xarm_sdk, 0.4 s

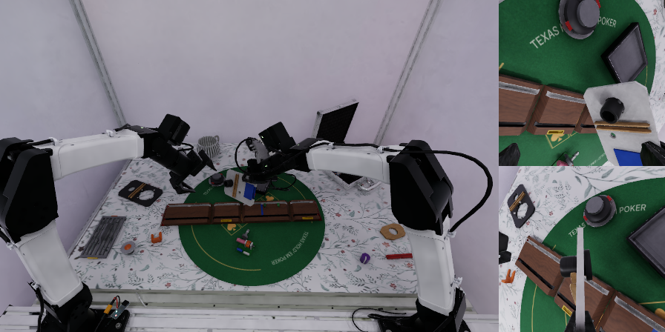R 380 26 138, 31 65 -69, 50 -73 -47, 6. L 373 162 139, 30 -47 -83, 45 -70 55, 94. Camera -167 -1 655, 76 2 -65, 2 -100 0
right.set_servo_cartesian([379.6, 26.0, 138.2, -145.8, -33.3, 13.9])
right.set_gripper_position(52)
left.set_servo_cartesian([372.8, 162.0, 139.3, 146.3, 0.1, 32.7])
left.set_gripper_position(847)

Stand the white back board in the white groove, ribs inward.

right.set_servo_cartesian([373.8, -3.7, 159.2, -151.5, -41.6, 40.3])
right.set_gripper_position(0)
left.set_servo_cartesian([372.9, 161.8, 136.2, 146.6, 0.1, 32.7])
left.set_gripper_position(850)
